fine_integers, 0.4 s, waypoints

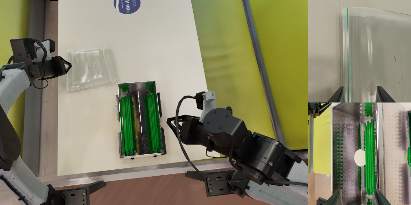R 195 -87 243, 48 59 -65, -1 -74 -67, 28. L 493 276 38, 46 -37 -81, 0 -91 41, 28. Camera 89 10 826, 27 -8 -96, -11 -99 5
19497,-8675,24312,-23435,2489,-5939,2792,49348,27616,3796,26474,1340,6540,2822

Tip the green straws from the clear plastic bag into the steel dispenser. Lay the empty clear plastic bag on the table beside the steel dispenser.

19496,-8675,24311,-23436,2487,-5938,2800,47695,28855,11908,26456,1376,6573,3686
